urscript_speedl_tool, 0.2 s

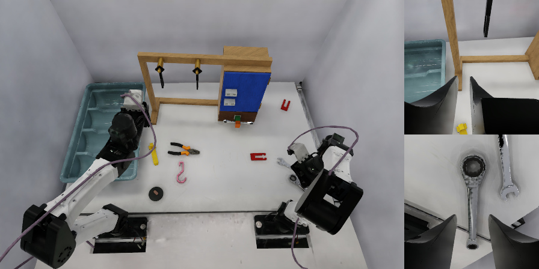R 428 875 329, -11 99 12, 79 1 61, 43. L -201 655 528, 7 6 100, 100 0 -7, 17. Camera 942, 1 85 53, 100 -1 0

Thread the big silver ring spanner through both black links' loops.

speedl(in_tool([-0.004, 0.003, 0.037, -0.01, -0.01, 0.01]), a=5) # right
rq_move(145) # right
speedl(in_tool([0.000, 0.000, 0.000, 0.00, 0.00, 0.00]), a=5) # left
rq_move(207) # left
